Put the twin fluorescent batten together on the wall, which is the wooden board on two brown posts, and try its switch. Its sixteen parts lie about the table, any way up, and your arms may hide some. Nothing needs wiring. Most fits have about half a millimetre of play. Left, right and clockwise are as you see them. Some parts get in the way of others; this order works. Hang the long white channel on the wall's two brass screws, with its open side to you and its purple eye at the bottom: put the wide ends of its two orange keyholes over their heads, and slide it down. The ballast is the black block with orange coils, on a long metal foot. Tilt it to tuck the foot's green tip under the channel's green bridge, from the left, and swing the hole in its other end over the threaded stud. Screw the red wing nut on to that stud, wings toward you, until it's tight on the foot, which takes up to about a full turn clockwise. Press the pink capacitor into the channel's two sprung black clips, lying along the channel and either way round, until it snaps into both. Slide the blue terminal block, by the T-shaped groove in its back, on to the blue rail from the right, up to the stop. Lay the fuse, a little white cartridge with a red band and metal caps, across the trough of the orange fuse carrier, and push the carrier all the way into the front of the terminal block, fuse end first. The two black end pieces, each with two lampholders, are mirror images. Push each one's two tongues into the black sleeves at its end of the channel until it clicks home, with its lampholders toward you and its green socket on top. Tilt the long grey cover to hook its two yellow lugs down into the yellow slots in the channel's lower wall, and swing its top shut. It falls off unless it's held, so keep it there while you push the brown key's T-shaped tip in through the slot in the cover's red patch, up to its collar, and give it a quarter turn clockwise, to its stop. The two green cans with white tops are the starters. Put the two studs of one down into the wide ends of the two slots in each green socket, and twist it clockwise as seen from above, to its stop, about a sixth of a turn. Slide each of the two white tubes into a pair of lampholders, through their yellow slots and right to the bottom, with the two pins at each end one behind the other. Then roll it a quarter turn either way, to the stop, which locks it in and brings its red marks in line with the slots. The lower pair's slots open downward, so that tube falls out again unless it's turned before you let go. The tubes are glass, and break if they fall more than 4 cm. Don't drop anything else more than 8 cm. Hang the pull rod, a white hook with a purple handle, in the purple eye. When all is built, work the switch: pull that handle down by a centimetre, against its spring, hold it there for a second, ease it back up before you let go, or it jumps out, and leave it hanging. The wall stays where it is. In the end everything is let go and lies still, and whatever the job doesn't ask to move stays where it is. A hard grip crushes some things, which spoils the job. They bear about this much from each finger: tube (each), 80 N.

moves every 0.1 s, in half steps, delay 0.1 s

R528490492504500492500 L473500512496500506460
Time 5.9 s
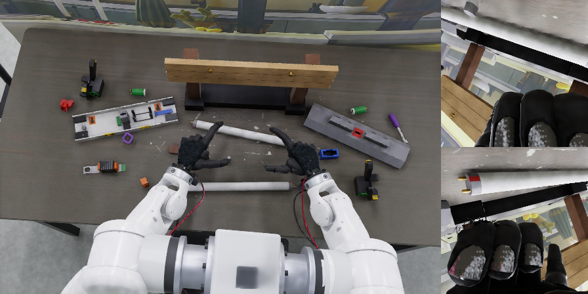C570 R548792353412544519487515402091e604748236 L505791357590540517485491599090e430750249

R553478485507500486500 L447498521493500510460
R569472480509500481500 L430496528493498514469
R567474480509500481500 L434494528493498514490
R567474480507500480500 L434494528493498514495
R567474480507500480500 L434494530493500512500
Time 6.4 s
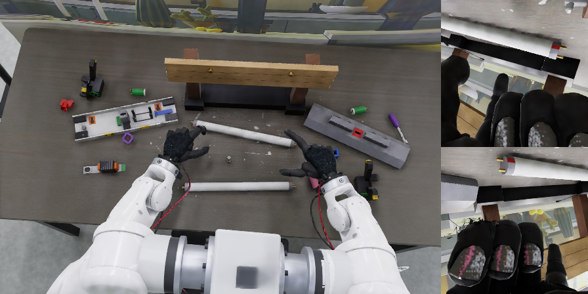C570 R563786349419555521490523403091e612740231 L490791362585551514485497599037e423747251

R567472480509500481500 L432494530493500512500
R567474478509502481500 L432494530493498514500
R567474478509500481500 L434494528493498514500
R567472478507500482500 L434492530495500514500
R567472480507500482500 L432494530495500514500
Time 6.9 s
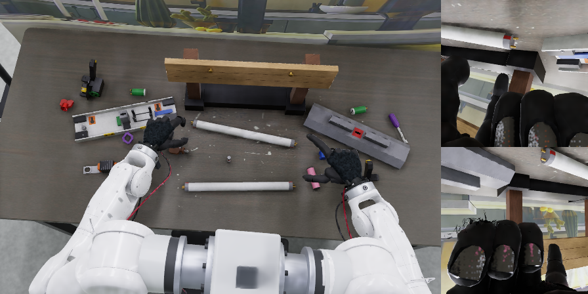C570 R580779344429566526494531405091e620729225 L474790369578562510485502599037e415742255

R565474478509500481500 L432496530493498514500
R539486486505500488500 L432496528491498515500
R514496495 L430494530493500514500
L432494530493500512500
L432496530493498512500
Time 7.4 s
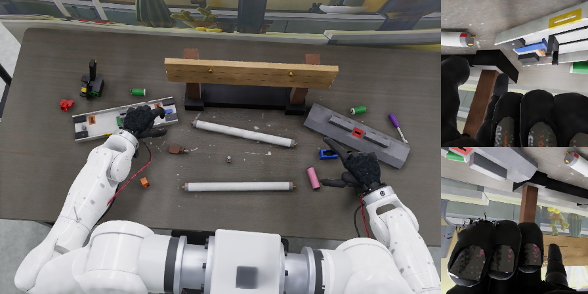C570 R589776342435570529496535406091e622723222 L459790375571570506484507599037e409737260

L432496530493498514500
L434496530493498514500
L434494530493498514500
L432494528493498512500
L438494528493500512500
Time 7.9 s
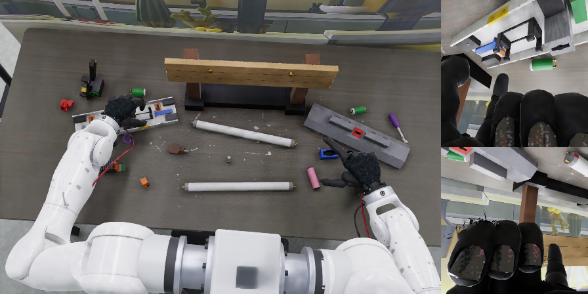C570 R589776342435571529497535406091e622723222 L441789382561579501482512598037e406733267

L459496518494500508500
L469498514496500506500
L469502512496500506500
L467500514496498506500
L473498512496498506500
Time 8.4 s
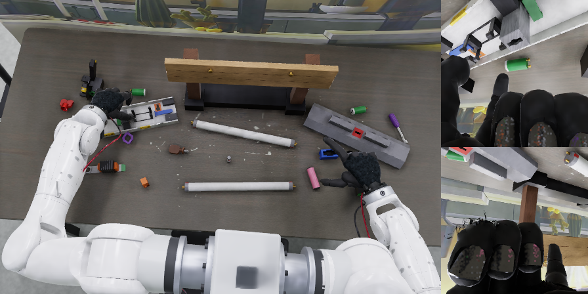C570 R589776342435571529497535406091e622723222 L432789386556583499481515597037e404731271

L480498507
L482498507498500504500
L484500505
L484500507498500504500
L484502505
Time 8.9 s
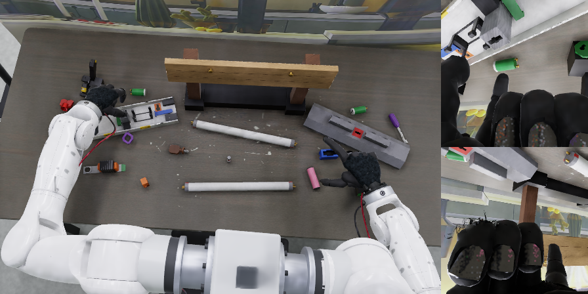C570 R589776342435571529497535406091e622723222 L428789388553584498480516597037e404730274

L486500505498500504500
L492500502
hold
hold
hold
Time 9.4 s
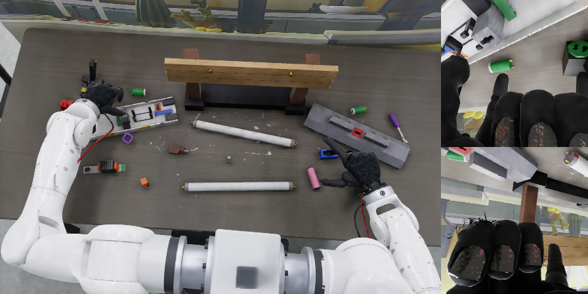C570 R589776342435571529497535406091e622723222 L426789388552585497479516596037e404730275

L500520498
L502536496
L508540494
L508522496
L506516498
L504518500
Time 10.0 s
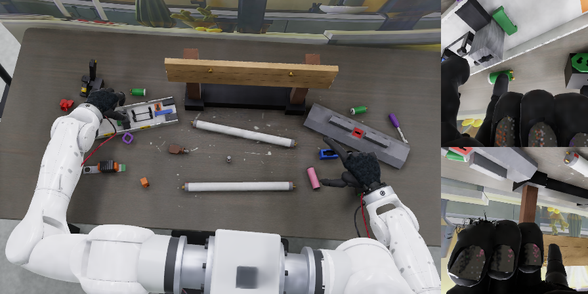C570 R589776342435571529497535406091e622723222 L426795388551586497479516596037e405732275

L506520498
L506516498
L506514498
L506516498
L506516498
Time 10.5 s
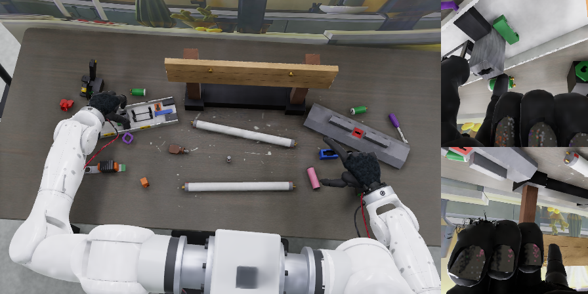C570 R589776342435571529497535406091e622723222 L427799387551586497479516596037e406733275

L504510500
L502504500
hold
hold
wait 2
L502500500500500500464
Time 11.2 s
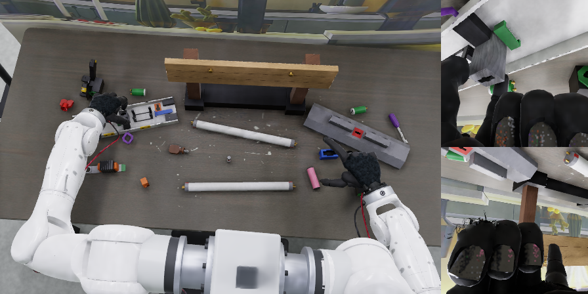C570 R589776342435571529497535406091e622723222 L427801387552586497479516596037e407734275

L502500500500500500464
L502500500500500500480
L500500500500500500480
L500500500500500500480
L502484500
L502466500
L498452502
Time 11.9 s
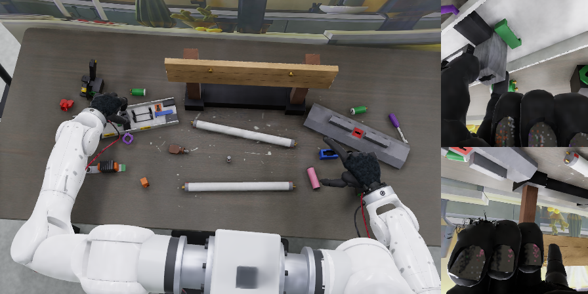C570 R589776342435571529497535406091e622723222 L428799386551586496479517596024e407733275

L496448504
L498468502
L498486502
hold
hold
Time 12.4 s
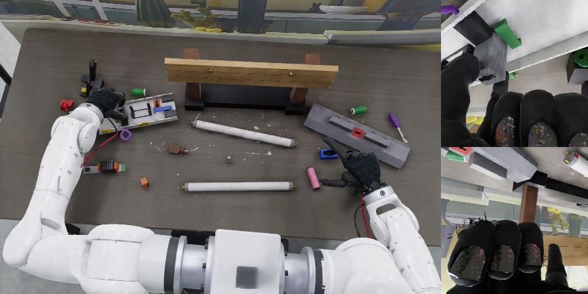C570 R589776342435571529497535406091e622723222 L427792387551586496479516596024e404730273

hold
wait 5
L521486481508500500490
L540474464516498501490
L553472451520498501490
L536484464512500501490
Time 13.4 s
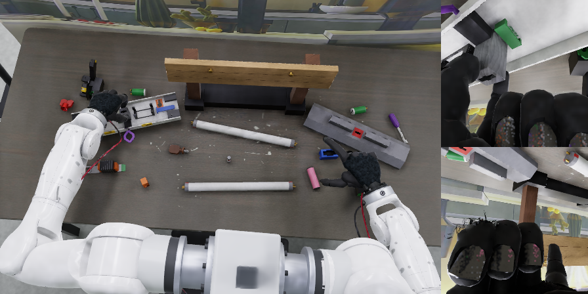C570 R589776342435571529497535406091e622723222 L432788383551586504477509597024e403729267

L534482464512500501490
L538472462518498501490
L553470451520500501490
L534484466512500501490
L536482468514500499490
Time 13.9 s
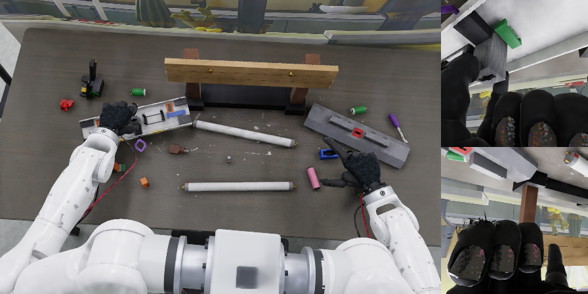C570 R589776342435571529497535406091e622723222 L442782373550585517477494597024e401726255

L542472463520496501490
L557470452520498501490
L538482468512500499490
L538480474514500501490
L546472471522498503490
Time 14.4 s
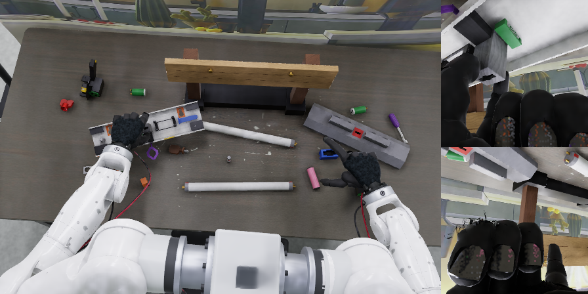C570 R589776342435571529497535406091e622723222 L451776366548582532474479594024e403726246

L564470460524500501490
L540486474514500499490
L543484479514502501490
L553474479524500505490
L565470474524502503490
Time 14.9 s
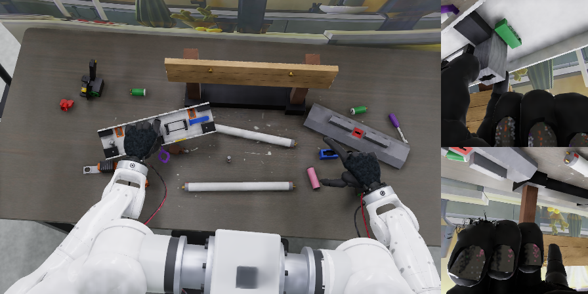C570 R589776342435571529497535406091e622723222 L461770360546577545475463589024e407729241

L565474478524502503490
L567468486528502504490
L561474488524502503490
L562476490524502503490
L566474492528502504490
